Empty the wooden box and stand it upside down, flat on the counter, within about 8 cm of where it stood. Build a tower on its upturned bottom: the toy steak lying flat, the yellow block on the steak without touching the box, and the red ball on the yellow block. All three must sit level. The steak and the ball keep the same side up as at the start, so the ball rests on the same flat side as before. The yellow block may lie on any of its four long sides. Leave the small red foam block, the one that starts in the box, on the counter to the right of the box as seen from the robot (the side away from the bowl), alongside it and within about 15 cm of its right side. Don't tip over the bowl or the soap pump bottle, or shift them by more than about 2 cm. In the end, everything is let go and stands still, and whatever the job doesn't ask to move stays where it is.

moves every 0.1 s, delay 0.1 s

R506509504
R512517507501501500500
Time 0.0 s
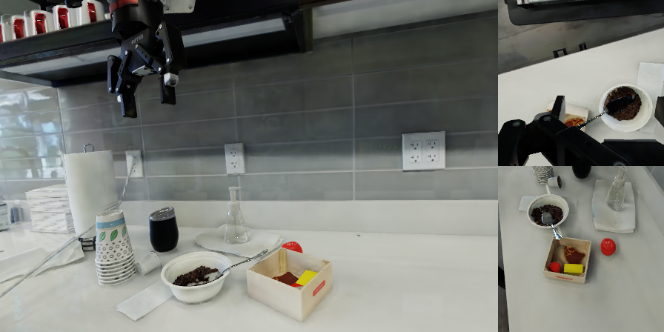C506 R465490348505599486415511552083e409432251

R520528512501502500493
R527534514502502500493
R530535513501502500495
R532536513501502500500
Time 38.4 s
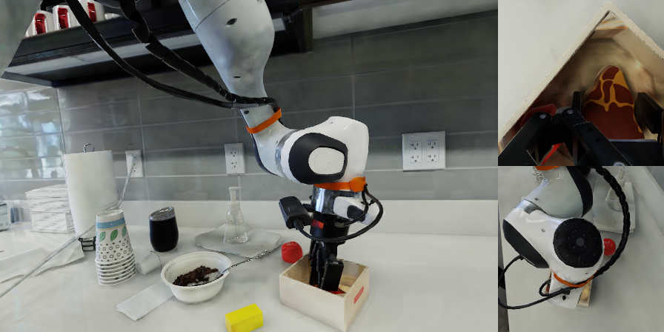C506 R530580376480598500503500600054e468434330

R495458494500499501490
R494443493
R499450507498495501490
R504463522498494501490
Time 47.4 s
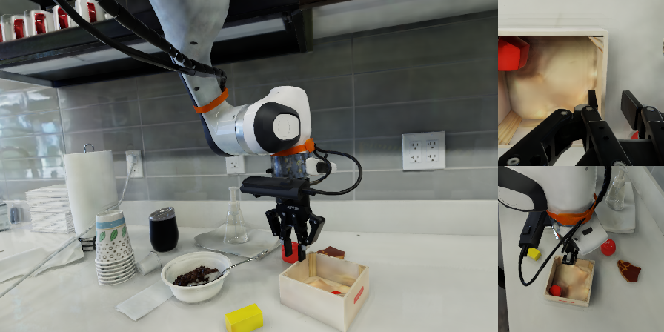C506 R522564386500600499426500567026e457425321

R502494499
R502494498
R502495498
R501497498
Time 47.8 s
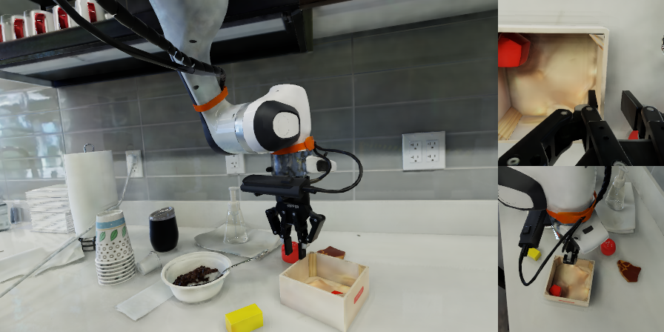C506 R522563386500600500425500566026e457425321

R501499497
R501500497
R502501498
hold
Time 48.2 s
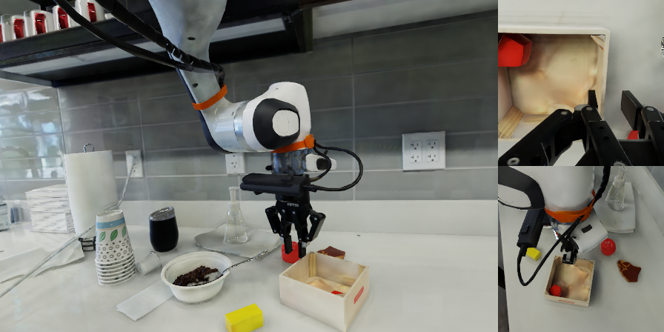C506 R522563386500600500425500566026e456424320

hold
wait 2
R501510502
R502520503
R502527503
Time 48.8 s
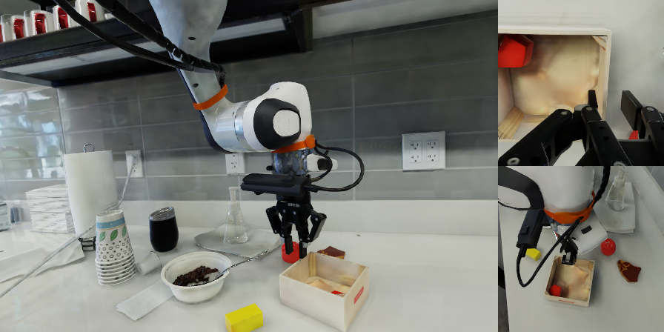C506 R522563385500600500425500566026e457425321

R502532503
R502530504
R502525506
R501517507501501501474
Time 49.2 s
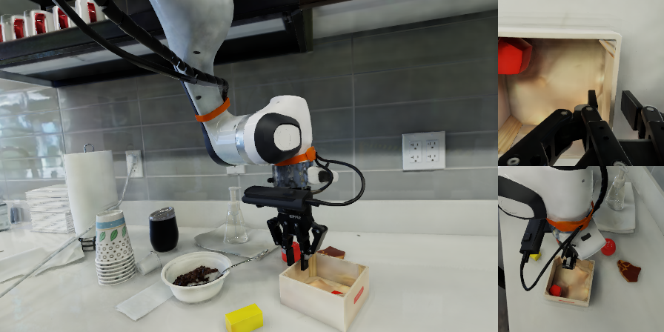C506 R523571384501600498424502565026e459427324

R501510508502501501474
R501506508502501501477
R501504508502501501486
R501505508502501501494
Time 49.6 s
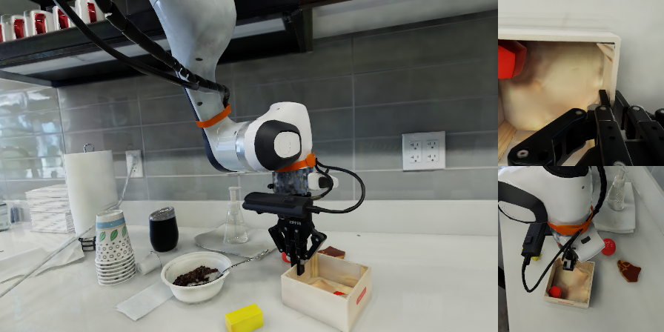C506 R523572384501600498424502565006e460428325

R501505508502501501495
R501505508502501501495
R501505506
R500504504
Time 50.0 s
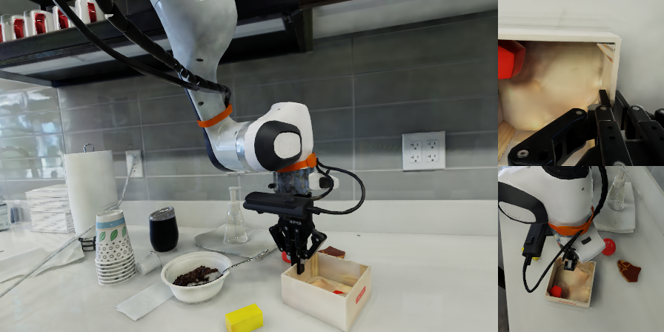C506 R523572386500600500424500566006e460428325

R500504502
R499504500
R500494498502502503495
R502484496504504506495
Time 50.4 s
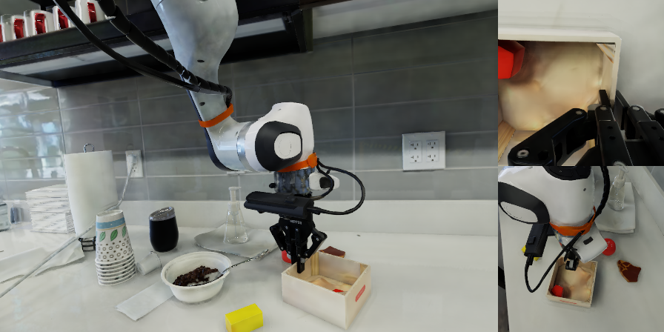C506 R523572387500600501425499566006e461428325

R510475499509508511495
R517467501512510514495
R524461503515511517495
R527457505517511518495
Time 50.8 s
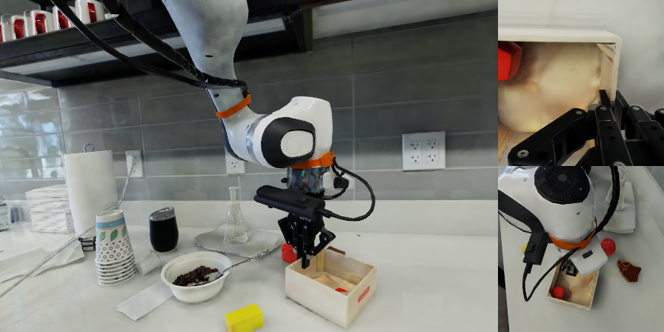C506 R528568388490599513433483572006e464428323

R529458506518511517495
R530461507519511516495
R530465508520511515495
R531469508520511515495
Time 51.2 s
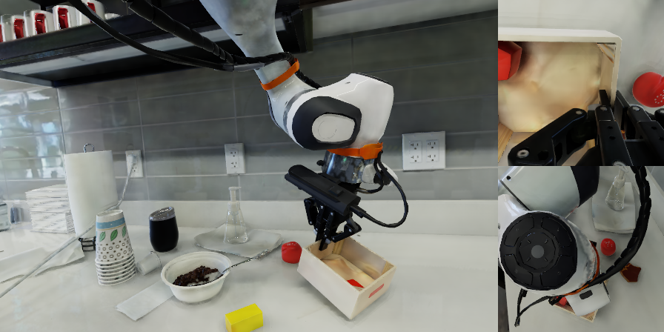C506 R539558389478591535448459575006e469429318

R532471506521510515495
R533472505521510515495
R533474503522510513495
R533476502522510512495
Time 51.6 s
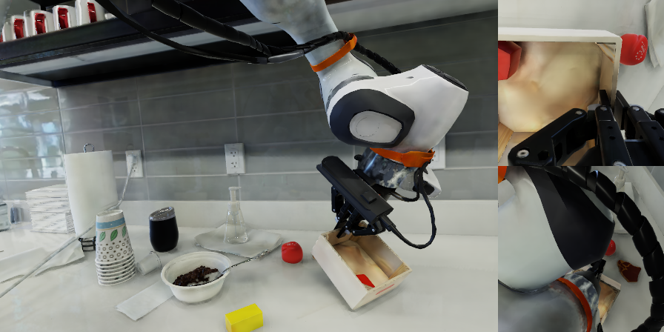C506 R549553390473578557464437569006e477432315

R531477501523510512495
R531478500523510511495
R529479498524510510495
R528480496524510509495
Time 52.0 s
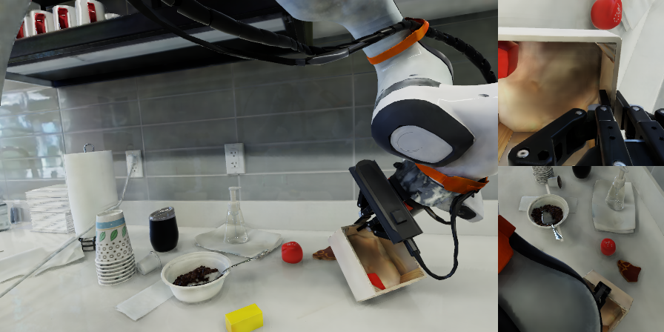C506 R560550389476560576480420556006e485437312

R524482494525510508495
R522483493525509507495
R518485491525509507495
R516487489525509506495
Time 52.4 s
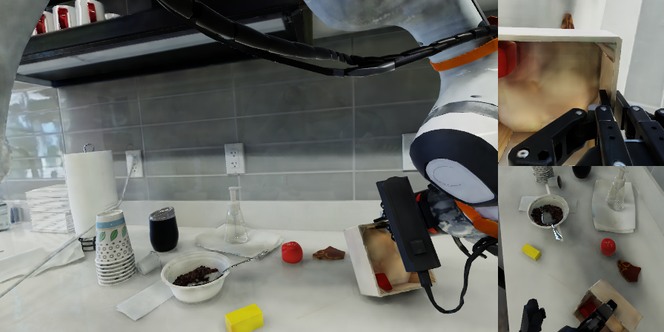C506 R569548386484538591492407537006e492443307

R513491486526508505495
R510494484526507504495
R505496486522505503495
R502498489517504502495
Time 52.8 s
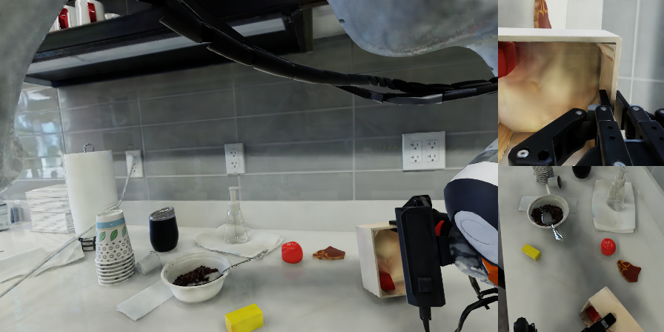C506 R573548381493513599499401513006e499449301

R499500494511501501495
R497501497507499501495
R496503498505498500495
R495505499504497500495
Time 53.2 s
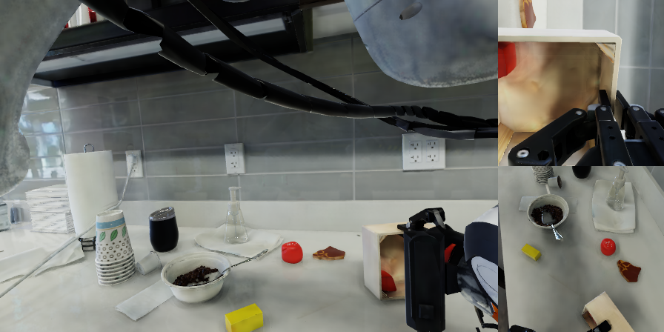C506 R575549378497501600500400501006e503454298

R494505499502497500495
R493504500501497500495
R493504501500497500525
R493504502499497500525
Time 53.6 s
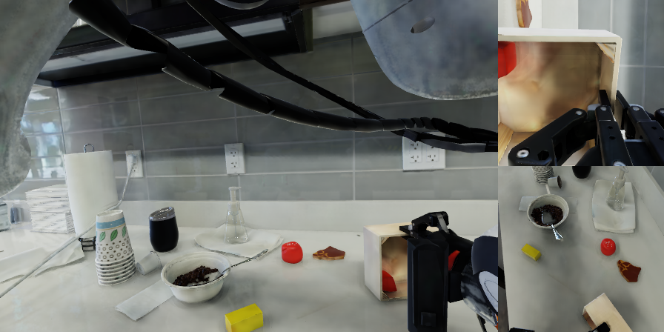C506 R575549377497499600500400499007e504456297

R493503502499497501523
R494499502499497501514
R495495502499497500506
R495493502499497500500
